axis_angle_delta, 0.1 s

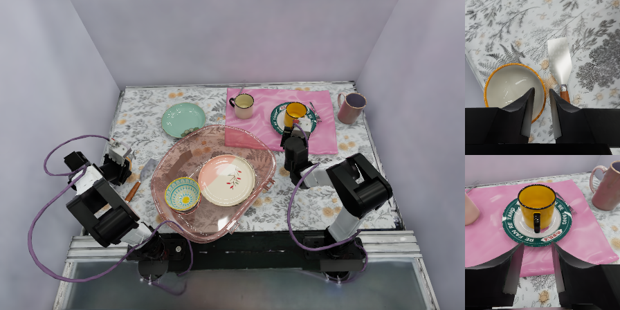R 410 -207 103, 97 -21 -15, -22 -98 1, 42. L 277 439 68, 70 -31 -64, -50 -86 -13, 24. Camera -183 16 952, 51 2 -86, 0 -100 -3

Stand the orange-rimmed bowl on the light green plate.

right position: 0.0 0.0 0.0; rotation: -0.09 -0.53 -0.84 0.1; gripper: 4.2
left position: -0.5 -0.1 -1.2; rotation: 0.36 0.89 0.27 1.1; gripper: 2.4
